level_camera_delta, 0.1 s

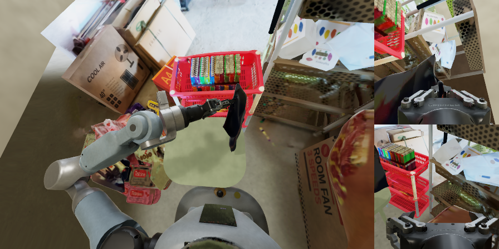R 580 466 91, -32 59 74, 91 -3 42, 104. L 64 472 266, 87 33 38, 40 -91 -13, 9. Camera 1330, -17 91 38, 98 19 0

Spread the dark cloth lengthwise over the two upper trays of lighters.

L505481508501497498491
